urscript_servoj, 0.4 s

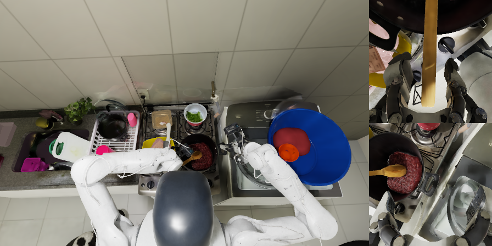R joints 47 -9 -17 -123 11 15 64, 429 -258 288, 59 31 -74, 47 -88 0, 119. L joints -40 -66 22 -115 -35 31 -59, 319 24 172, 11 -10 -99, -74 -67 -2, 50. Camera 69 -21 1201, 46 0 -89, -1 -100 -1
servoj([0.8143, -0.1601, -0.2950, -2.1413, 0.1941, 0.2586, 1.1237]) # right
rq_move(3) # right
servoj([-0.6955, -1.1521, 0.3764, -2.0089, -0.6061, 0.5409, -1.0300]) # left
rq_move(149) # left

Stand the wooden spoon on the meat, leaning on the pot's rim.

rq_move(0) # right
servoj([-0.7889, -1.0985, 0.3219, -1.9973, -0.6447, 0.5078, -1.1354]) # left
rq_move(140) # left
